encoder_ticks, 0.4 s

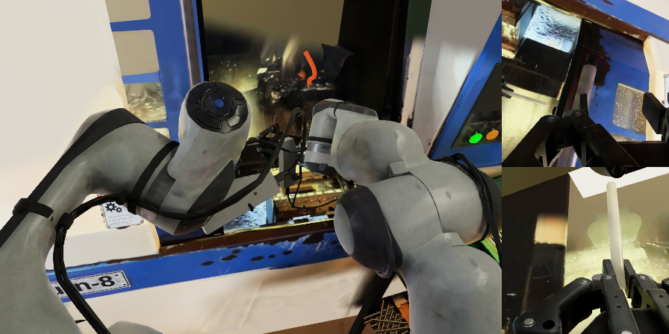R joints 29 33 -8 -100 111 128 -27, 676 217 246, 32 91 -27, 36 15 92, 13. L joints -13 -64 4 -155 24 111 -62, 322 244 433, 40 25 -88, -69 71 -11, 56. Camera -122 53 966, 69 15 -71, 21 -98 0
2381,2424,1952,908,3317,3504,1739,13,1901,1316,2091,284,2325,3310,1341,56

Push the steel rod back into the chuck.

2398,2419,1958,924,3305,3536,1770,0,1894,1217,2148,227,2389,3339,1464,55
